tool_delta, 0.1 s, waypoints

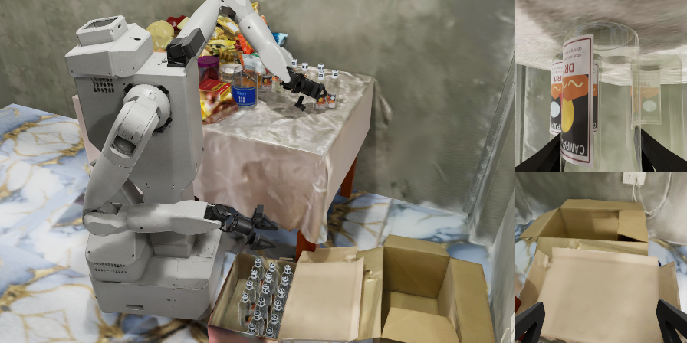R 57 1130 1240, 93 36 -8, -9 3 -100, 89. L 277 870 1894, 68 49 54, -63 1 78, 53. Camera 1678, 0 56 83, 100 0 0

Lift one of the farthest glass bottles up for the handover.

R506500499500500500469 L493498495501500500460
